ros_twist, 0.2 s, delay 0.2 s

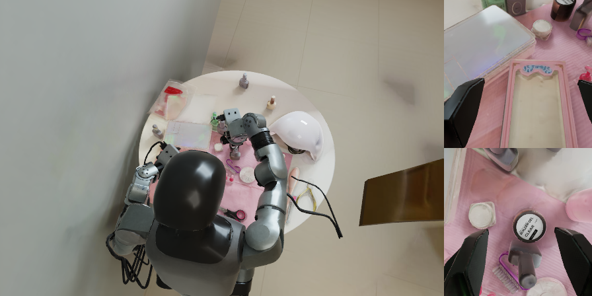R 357 -14 68, 29 14 -95, 37 -93 -3, 55. L 262 127 55, 70 -51 -50, -60 -80 -3, 82. Camera -82 -69 897, 44 9 -90, 21 -98 0

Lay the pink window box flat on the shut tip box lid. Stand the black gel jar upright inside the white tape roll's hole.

right_twist: {linear: {x: 0.000, y: -0.006, z: -0.002}, angular: {x: -0.01, y: 0.01, z: -0.01}}
right_gripper: {position: 0.056}
left_twist: {linear: {x: 0.001, y: -0.002, z: 0.001}, angular: {x: -0.02, y: 0.02, z: 0.00}}
left_gripper: {position: 0.082}
